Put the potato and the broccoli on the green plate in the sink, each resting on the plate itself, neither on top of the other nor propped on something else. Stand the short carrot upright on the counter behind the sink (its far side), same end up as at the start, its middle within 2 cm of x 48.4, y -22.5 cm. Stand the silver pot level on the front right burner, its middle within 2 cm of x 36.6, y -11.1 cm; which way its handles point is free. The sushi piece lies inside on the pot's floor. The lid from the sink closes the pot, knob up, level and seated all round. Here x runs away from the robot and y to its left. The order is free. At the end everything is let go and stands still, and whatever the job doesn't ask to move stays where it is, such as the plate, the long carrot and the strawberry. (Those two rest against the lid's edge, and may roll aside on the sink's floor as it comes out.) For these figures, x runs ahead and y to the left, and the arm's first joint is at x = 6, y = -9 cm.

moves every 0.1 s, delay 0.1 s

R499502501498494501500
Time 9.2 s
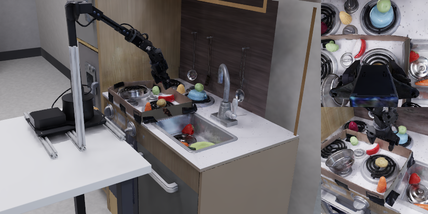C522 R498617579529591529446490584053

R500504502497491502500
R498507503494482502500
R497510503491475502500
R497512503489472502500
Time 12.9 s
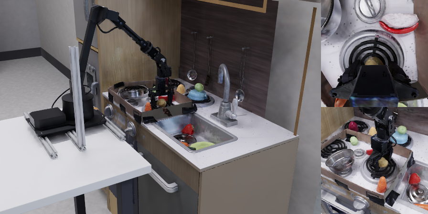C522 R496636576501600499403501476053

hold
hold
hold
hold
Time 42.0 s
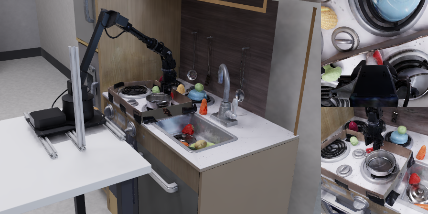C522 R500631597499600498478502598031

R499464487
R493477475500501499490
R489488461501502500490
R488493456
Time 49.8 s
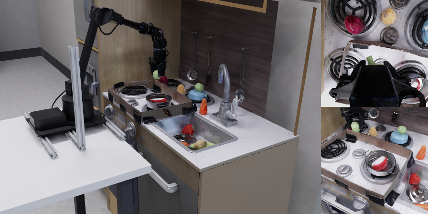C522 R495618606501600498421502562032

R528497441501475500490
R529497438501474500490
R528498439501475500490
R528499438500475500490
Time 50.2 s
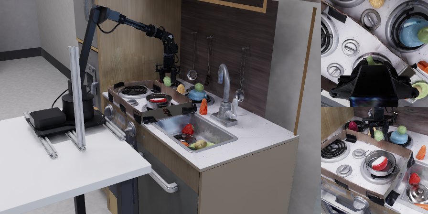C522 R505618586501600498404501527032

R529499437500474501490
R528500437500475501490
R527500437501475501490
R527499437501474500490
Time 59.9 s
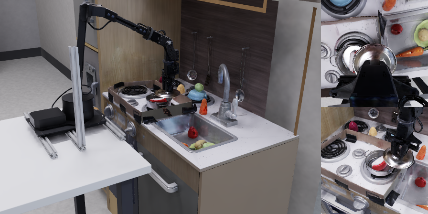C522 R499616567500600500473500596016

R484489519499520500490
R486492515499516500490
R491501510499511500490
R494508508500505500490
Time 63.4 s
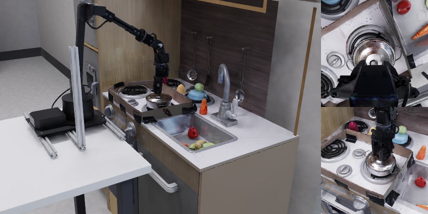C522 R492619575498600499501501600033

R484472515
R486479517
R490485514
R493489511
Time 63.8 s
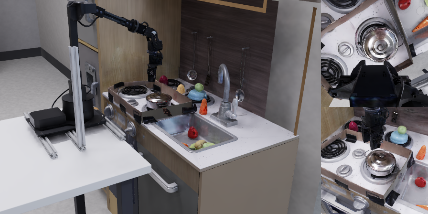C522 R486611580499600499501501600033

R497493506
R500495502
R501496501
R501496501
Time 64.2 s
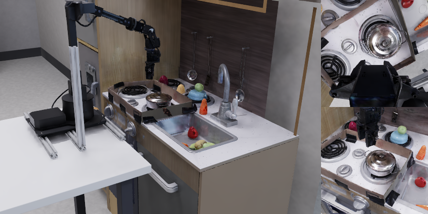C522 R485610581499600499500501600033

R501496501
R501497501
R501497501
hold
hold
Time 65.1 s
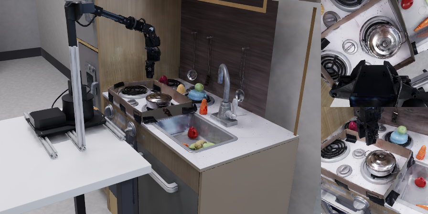C522 R486609581500600499500501600033

hold
hold
hold
hold
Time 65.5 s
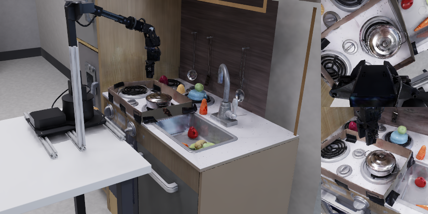C522 R486609581500600499500501600033

hold
hold
hold
hold
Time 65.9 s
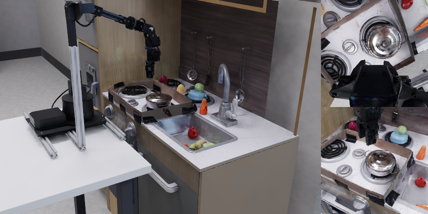C522 R486609581500600499500501600033

done
